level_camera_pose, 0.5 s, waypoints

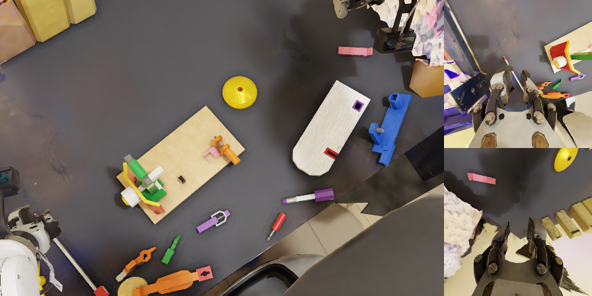R 236 813 507, -34 93 16, -92 -29 -26, 37. L -311 824 101, -12 87 48, 97 0 24, 15. Camera 1001, 0 96 27, 100 0 0
R559703377466593516408471474037 L422706275488587548597500524015

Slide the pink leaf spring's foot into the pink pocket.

R564718377483599502431490429037 L422706275488587548597500524016
